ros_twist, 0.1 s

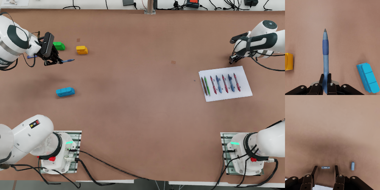R 549 -569 12, -1 0 -100, 35 -94 0, 38. L 455 526 171, 0 -37 -93, -100 3 -1, 10. Camera -38 56 1038, 32 0 -95, 0 -100 0

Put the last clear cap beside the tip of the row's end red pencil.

right_twist: {linear: {x: -0.005, y: -0.001, z: 0.010}, angular: {x: 0.00, y: -0.07, z: 0.01}}
right_gripper: {position: 0.000}
left_twist: {linear: {x: 0.000, y: 0.000, z: 0.000}, angular: {x: 0.00, y: 0.00, z: 0.00}}
left_gripper: {position: 0.000}
